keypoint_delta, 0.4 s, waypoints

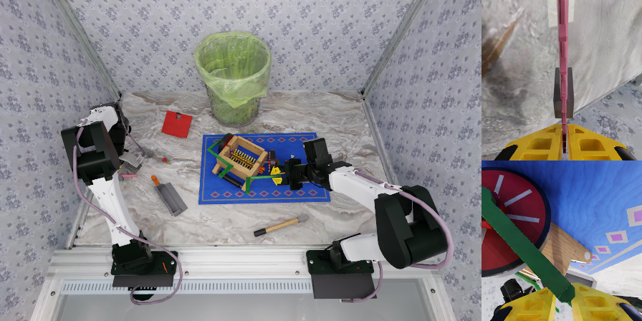R 115 767 380, -70 67 24, 7 40 -91, 10. L -479 805 411, -31 78 -54, 3 -56 -83, 2. Camera 853, -1 87 50, 100 1 0

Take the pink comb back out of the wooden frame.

R500500500501504491499496509 L495522501496492493496489484
